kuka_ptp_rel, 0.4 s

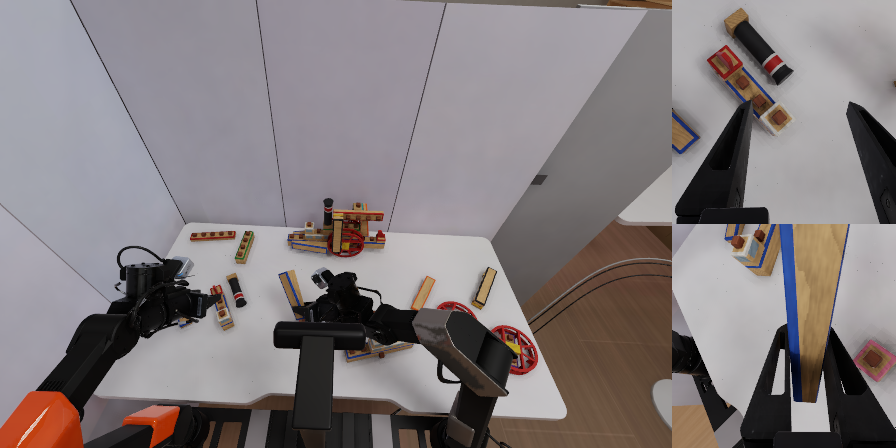R joints 54 104 -59 -17 13 26, 244 71 135, 30 82 -48, 67 -54 -50, 18. L joints 0 64 -55 33 -14 3, 243 289 185, 67 -25 -70, -20 -97 15, 58. Camera -100 -13 808, 70 -1 -72, 3 -100 4

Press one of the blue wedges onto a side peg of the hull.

R: PTP_REL {A1 0.37, A2 0.91, A3 0.17, A4 -1.98, A5 0.45, A6 0.31}
R: GRIP(0.3)
L: PTP_REL {A1 -19.36, A2 0.29, A3 2.38, A4 -7.14, A5 9.69, A6 -21.09}
L: GRIP(59.1)
